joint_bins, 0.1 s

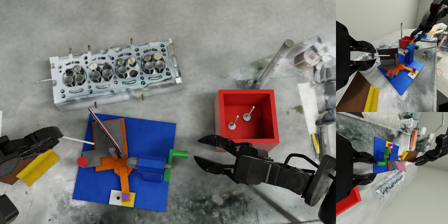R joints 15 -76 7 -151 -36 30 11, 333 -84 148, 45 71 -55, 89 -33 31, 34. L joints -149 110 -147 -115 -20 -45 -37, 387 262 195, 45 -66 -61, -28 54 -79, 22. Camera 156 16 993, 32 -3 -95, -9 -100 0

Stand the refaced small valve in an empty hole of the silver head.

105 137 125 130 94 167 112 83 146 97 146 132 123 140 129 0
